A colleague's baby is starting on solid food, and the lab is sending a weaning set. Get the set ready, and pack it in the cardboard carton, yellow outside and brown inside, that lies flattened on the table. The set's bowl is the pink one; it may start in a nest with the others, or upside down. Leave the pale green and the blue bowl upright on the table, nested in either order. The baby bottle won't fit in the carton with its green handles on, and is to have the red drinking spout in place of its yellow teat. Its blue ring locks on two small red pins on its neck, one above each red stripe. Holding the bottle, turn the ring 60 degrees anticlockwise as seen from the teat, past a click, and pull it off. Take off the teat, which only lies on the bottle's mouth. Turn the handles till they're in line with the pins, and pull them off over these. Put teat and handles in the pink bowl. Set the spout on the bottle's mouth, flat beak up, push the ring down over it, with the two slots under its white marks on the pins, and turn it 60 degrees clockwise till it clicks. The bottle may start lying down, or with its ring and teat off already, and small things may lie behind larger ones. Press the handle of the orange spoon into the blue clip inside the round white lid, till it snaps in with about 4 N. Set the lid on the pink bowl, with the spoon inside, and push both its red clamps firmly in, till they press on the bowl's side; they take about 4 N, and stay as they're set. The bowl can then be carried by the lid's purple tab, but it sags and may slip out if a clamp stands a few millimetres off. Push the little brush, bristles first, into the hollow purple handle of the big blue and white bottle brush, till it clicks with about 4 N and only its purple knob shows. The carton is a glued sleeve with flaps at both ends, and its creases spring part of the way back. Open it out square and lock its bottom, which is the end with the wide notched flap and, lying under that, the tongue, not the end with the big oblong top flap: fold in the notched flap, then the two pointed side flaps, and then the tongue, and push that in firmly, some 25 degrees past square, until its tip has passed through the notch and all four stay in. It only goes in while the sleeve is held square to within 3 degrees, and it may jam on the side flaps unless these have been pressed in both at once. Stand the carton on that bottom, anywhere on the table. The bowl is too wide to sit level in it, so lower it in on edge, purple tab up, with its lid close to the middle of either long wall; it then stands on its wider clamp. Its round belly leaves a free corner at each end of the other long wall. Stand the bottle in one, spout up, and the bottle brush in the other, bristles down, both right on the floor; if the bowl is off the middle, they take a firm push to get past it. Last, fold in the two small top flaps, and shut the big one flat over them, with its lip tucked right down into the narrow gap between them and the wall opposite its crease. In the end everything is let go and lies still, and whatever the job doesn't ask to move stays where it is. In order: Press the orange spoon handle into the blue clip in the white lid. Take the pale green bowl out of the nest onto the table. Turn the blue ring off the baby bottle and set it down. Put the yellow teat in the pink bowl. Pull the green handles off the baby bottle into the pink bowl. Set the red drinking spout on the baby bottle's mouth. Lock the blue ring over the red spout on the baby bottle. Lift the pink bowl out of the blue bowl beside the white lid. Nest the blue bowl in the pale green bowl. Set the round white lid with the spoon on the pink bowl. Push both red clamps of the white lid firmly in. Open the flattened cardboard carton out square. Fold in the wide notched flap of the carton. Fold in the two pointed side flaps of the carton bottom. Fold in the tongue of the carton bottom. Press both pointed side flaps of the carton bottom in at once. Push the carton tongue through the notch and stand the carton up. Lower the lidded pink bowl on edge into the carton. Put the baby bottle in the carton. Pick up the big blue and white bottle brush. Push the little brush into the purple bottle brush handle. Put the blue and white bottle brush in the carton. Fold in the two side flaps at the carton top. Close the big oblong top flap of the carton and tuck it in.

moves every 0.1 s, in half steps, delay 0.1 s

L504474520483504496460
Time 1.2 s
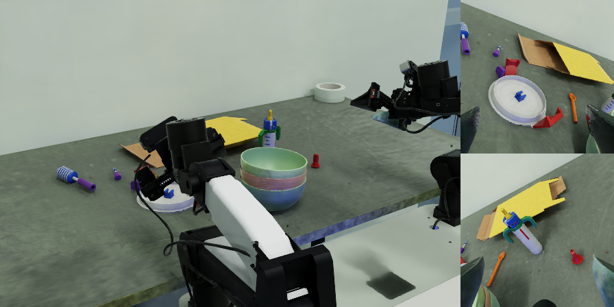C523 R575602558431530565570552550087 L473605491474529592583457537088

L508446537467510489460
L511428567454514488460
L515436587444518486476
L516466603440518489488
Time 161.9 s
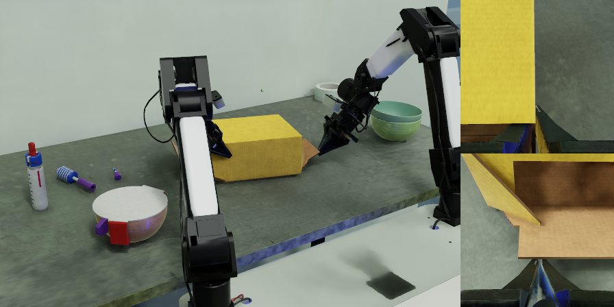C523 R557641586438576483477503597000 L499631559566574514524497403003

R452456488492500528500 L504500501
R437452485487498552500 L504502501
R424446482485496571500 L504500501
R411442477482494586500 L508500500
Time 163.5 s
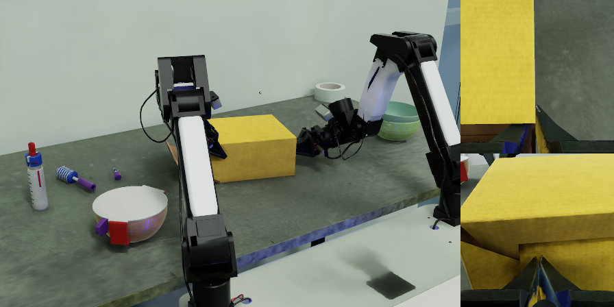C523 R533637582404521479480505598000 L496632559563576515527497404003

R489496488500494502500 L525494501505506495498
R489496488 L525494501505506493498
R489496488503494503500 L525496501503506493498
R489496488 L525494501503508495498
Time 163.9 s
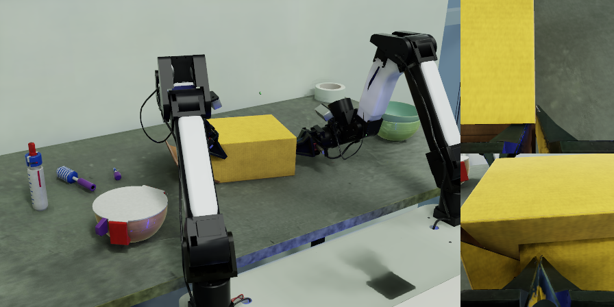C523 R533637582404521479480505598000 L496632559563576515527497404003

R516494497503494497500 L525494501503508495498
R544492505503494493500 L525496501503506493498
R579490515503494487500 L523496501503506493498
R600494525505498485500 L506494501503502495498
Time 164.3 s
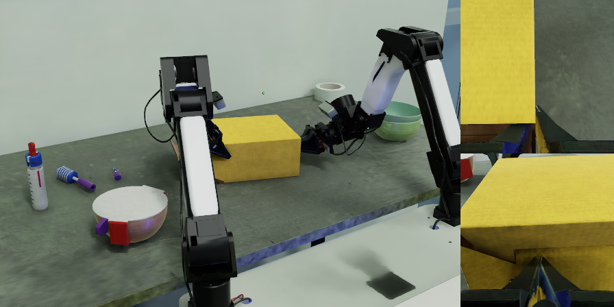C523 R538636583406524478478504597000 L499632559564576514524497403003

R604490528505496478500 L496492501
R603486529505494474500 L493492504
R584482529505494474500 L493492504
R567488526503494475500 L493492504
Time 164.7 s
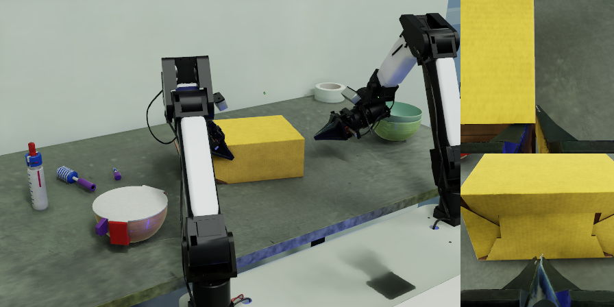C523 R557632592410538479479503598000 L500632559565575513522497403003

R533494511502496483500 L497494503
R512502499500498492500 L498494502
R501504496 L501496504
L501496504
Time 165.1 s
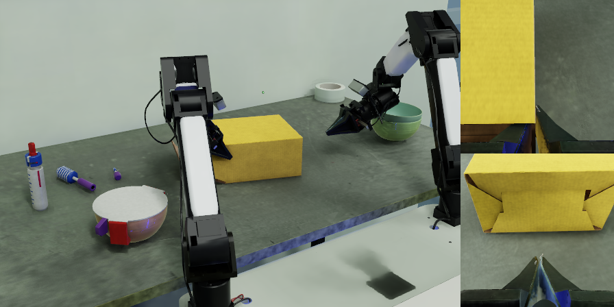C523 R563630595414547478477503597000 L499632559565575513524497403003

L501496504
hold
hold
hold
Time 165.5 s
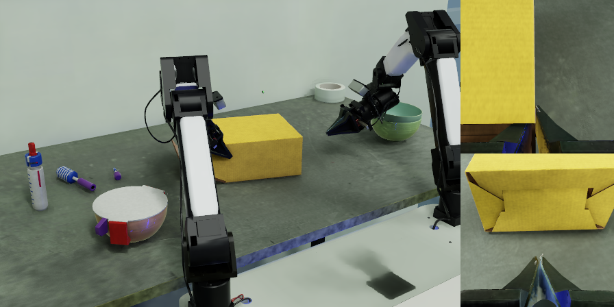C523 R563630595414547478477503597000 L499632559565574514524498403003

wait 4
R507476484498504492500 L503472493489482494498
R511450467499508484500 L505444487477462489498
R521424448499518476500 L508412480466442485498
R527418437496524470500 L507400478461432482498
R535424427495532468500 L507400476456428479498
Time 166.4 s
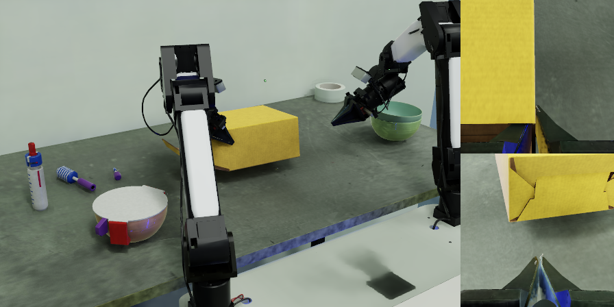C523 R566619587419556484483503599000 L500619556566573520546482413003

R542434419495536468500 L507402478454426479498
R549446416498544472500 L505412478452426478498
R554454412500548473500 L503422475452426476498
R551468423500548480500 L498436474454426475498
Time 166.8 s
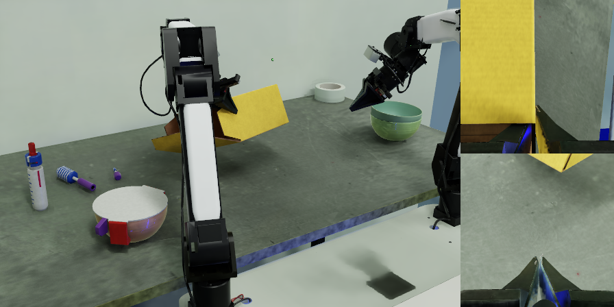C523 R574605571430571503507502600000 L502600551565570531573454449003

R547480434501544485500 L497442476454426475498
R527494465498528492500 L494448481456426475498
R510498490500514498500 L492454481458426475498
L490462482459426474498
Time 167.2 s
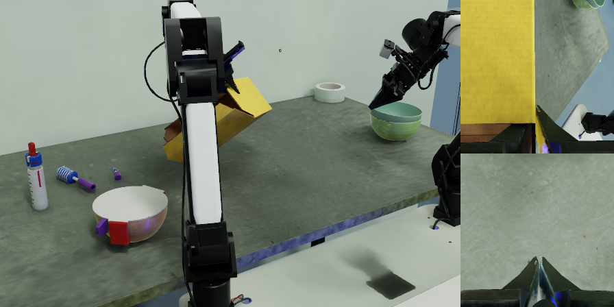C523 R581601560438577518528500596000 L503587545562568539574433500003

R499498504 L488466484459426472498
R499496506 L485474489461426470498
R499496506 L484480491460426468498
R499498504 L483486496462426467498
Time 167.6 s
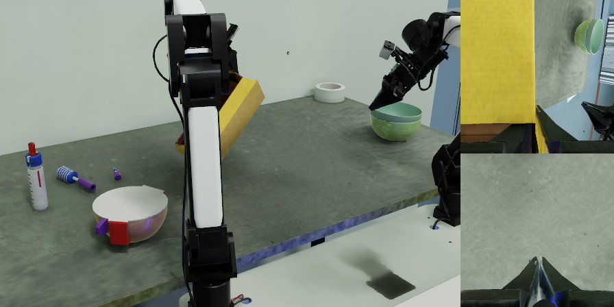C523 R581602560439577519529500596000 L504580541557567548549426546003

L483492498464426467498
L482500500464426465498
L480506500465426463498
L479516505465426461498
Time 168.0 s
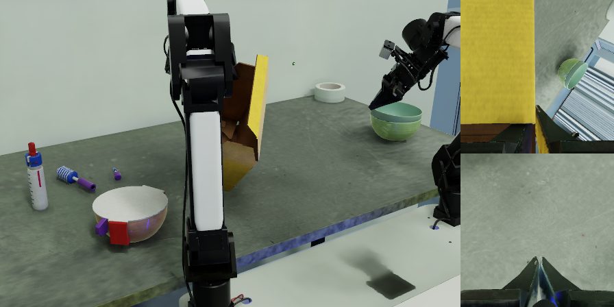C523 R581601560438576520530499596000 L503578539551566555504434575003

L477520507467426460498
L477532509466428458498
L479540507466430458498
L480556504466432456498
